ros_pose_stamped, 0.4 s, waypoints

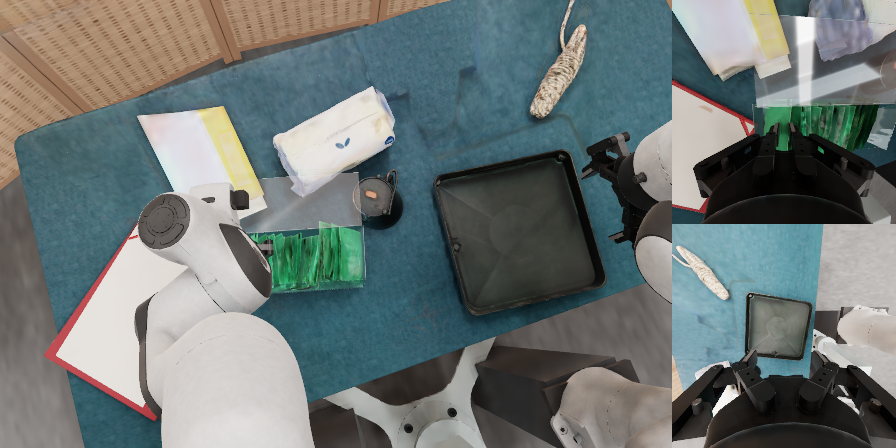R 325 -247 309, -2 1 -100, -100 0 2, 85. L 455 260 88, -4 -14 -99, -25 -96 14, 15. Camera 284 155 1022, 19 -6 -98, -32 -95 0
right_pose: {position: {x: 0.3253, y: -0.2469, z: 0.3088}, orientation: {x: 0.708, y: -0.706, z: -0.013, w: 0.004}}
right_gripper: {position: 0.0850}
left_pose: {position: {x: 0.4550, y: 0.2604, z: 0.0883}, orientation: {x: 0.989, y: -0.126, z: -0.012, w: 0.071}}
left_gripper: {position: 0.0153}

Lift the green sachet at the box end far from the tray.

left_pose: {position: {x: 0.4492, y: 0.2589, z: 0.0892}, orientation: {x: 0.991, y: -0.118, z: -0.008, w: 0.058}}
left_gripper: {position: 0.0152}
